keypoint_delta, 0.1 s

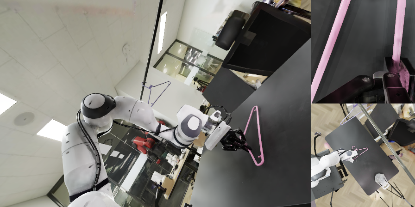R 226 351 603, -2 100 0, -75 -1 66, 7. Camera 378, 30 -19 93, 52 85 0

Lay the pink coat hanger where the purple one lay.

R502509502501499506511500498
